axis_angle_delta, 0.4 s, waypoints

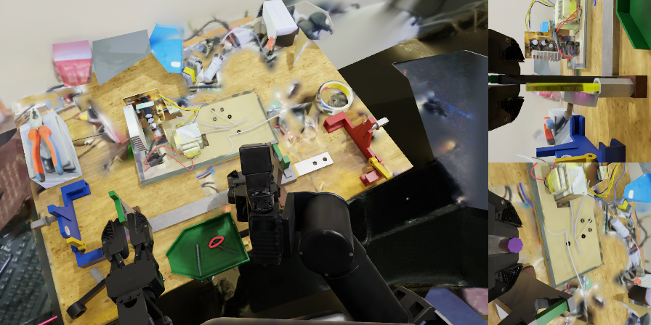R 442 -46 98, 70 -4 -71, -8 -100 -1, 19. L 373 212 153, 93 17 -34, -18 98 0, 12. Camera 157 24 823, 40 -9 -91, -21 -98 0

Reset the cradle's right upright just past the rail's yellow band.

right position: 0.8 -1.3 0.1; rotation: -0.71 -0.43 -0.56 1.0; gripper: 0.0
left rotation: 0.18 0.40 0.90 0.2; gripper: 0.0
